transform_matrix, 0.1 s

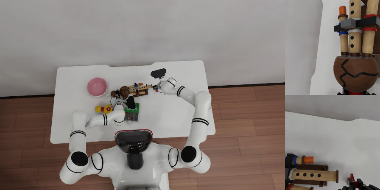R 475 -164 104, 33 9 -94, 26 -97 0, 11. L 444 120 89, 70 10 -71, -70 -10 -70, 30. Camera 42 -31 1300, 30 -2 -95, -6 -100 0
right matrix: 0.909 0.259 0.325 0.475 0.243 -0.966 0.090 -0.164 0.337 -0.003 -0.941 0.104; gripper: 0.011
left matrix: 0.145 -0.704 0.695 0.444 -0.989 -0.105 0.100 0.120 0.002 -0.702 -0.712 0.089; gripper: 0.030

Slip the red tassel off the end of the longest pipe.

right matrix: 0.909 0.262 0.324 0.474 0.247 -0.965 0.088 -0.165 0.336 0.000 -0.942 0.102; gripper: 0.000
left matrix: 0.143 -0.705 0.695 0.444 -0.990 -0.102 0.100 0.120 0.000 -0.702 -0.712 0.089; gripper: 0.000
